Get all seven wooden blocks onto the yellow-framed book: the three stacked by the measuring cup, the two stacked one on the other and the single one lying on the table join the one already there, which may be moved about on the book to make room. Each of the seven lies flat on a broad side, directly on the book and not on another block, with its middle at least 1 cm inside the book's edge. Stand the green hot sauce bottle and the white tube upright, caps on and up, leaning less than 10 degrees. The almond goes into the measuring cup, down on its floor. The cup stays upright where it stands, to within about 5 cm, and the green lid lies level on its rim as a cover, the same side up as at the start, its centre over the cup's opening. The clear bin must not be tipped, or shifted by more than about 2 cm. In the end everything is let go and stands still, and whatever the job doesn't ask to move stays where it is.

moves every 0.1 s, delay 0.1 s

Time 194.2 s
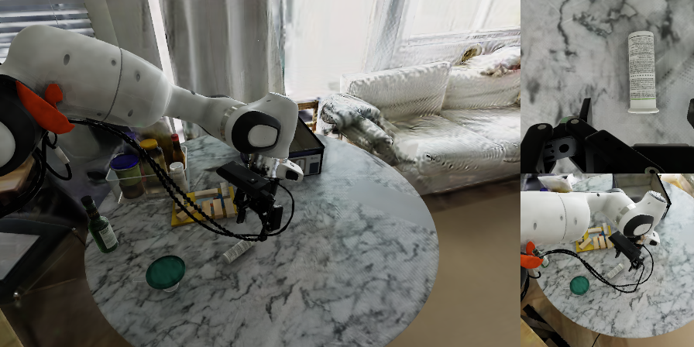C535 R489639378474593473434503575089e411534334

R493495508502496504500
R492495507502496504500
R492496507502496504500
R491496507502496504500
R491496507502496504500
R491496507502496504500
R491496507502496504500
R492496507502496504500
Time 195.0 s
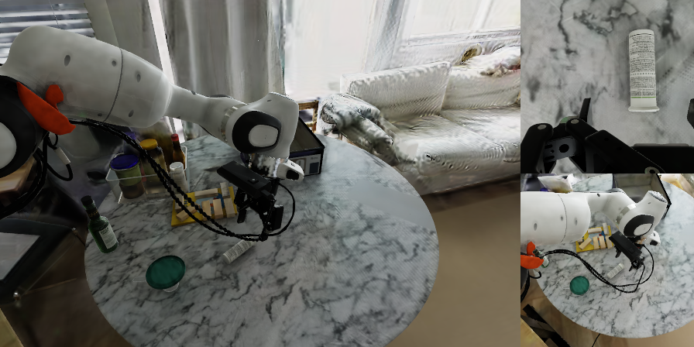C535 R489639378474593474434503575089e411535334

R493496506501497503500
R494496506501498502500
R495497505
R495498504
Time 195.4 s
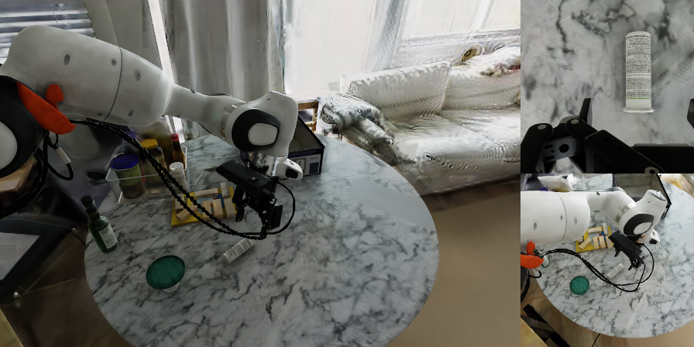C535 R488639379474593473432502573089e411535334

R496498504
R496498504
R496498504
R496498504
R496498504
R496498504
R497499503
R498499501
hold
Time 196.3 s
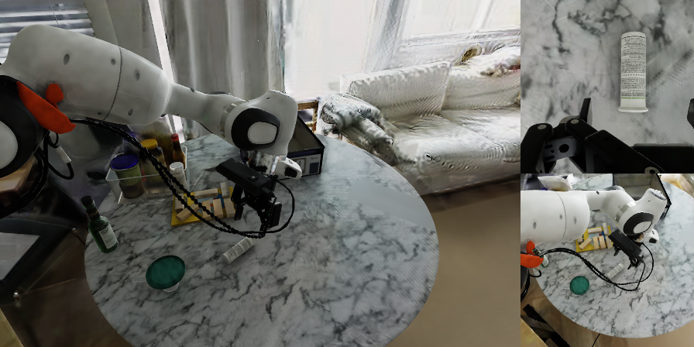C535 R487638380473593474431500573089e411535334

hold
hold
R497507497500500500463
R495515494500500500463
R493521492500500500466
